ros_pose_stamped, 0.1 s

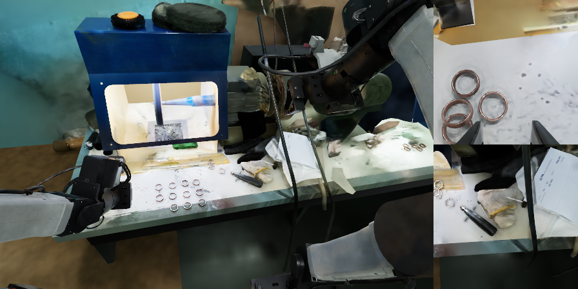R 277 -288 323, 48 2 -88, 1 -100 -1, 98. L 302 178 42, 70 -1 -72, -4 -100 -2, 31. Camera -84 -3 569, 72 -17 -68, -16 -98 8
right_pose: {position: {x: 0.2767, y: -0.2881, z: 0.3227}, orientation: {x: -0.969, y: -0.005, z: -0.247, w: 0.007}}
right_gripper: {position: 0.0982}
left_pose: {position: {x: 0.3018, y: 0.1777, z: 0.0420}, orientation: {x: -0.927, y: 0.021, z: -0.375, w: 0.003}}
left_gripper: {position: 0.0309}

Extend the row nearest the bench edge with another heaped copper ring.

right_pose: {position: {x: 0.2767, y: -0.2881, z: 0.3228}, orientation: {x: -0.969, y: -0.005, z: -0.248, w: 0.007}}
left_pose: {position: {x: 0.3078, y: 0.1809, z: 0.0423}, orientation: {x: -0.924, y: 0.012, z: -0.382, w: 0.002}}
left_gripper: {position: 0.0133}
